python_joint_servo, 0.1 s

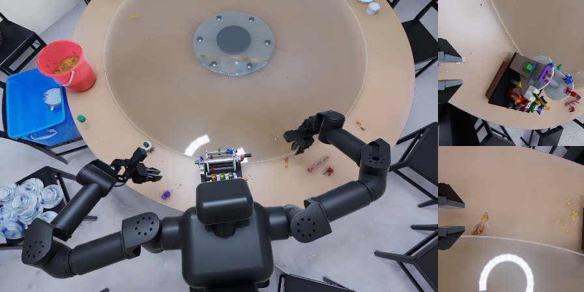R joints -108 -72 137 -93 -18 -4 72, 337 -410 140, -31 16 -94, 93 28 -26, 24. L joints -75 104 -90 -132 56 35 -50, 256 290 219, 0 -64 -77, -87 -38 33, 24. Camera 10 4 1258, 33 -1 -94, -9 -100 -2
right.servo_j([-1.892, -1.263, 2.386, -1.617, -0.314, -0.069, 1.252])
right.gripper.move(0.024)
left.servo_j([-1.304, 1.822, -1.574, -2.309, 0.980, 0.602, -0.875])
left.gripper.move(0.024)

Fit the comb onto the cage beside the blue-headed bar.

right.servo_j([-1.897, -1.309, 2.399, -1.603, -0.243, -0.133, 1.223])
right.gripper.move(0.026)
left.gripper.move(0.023)
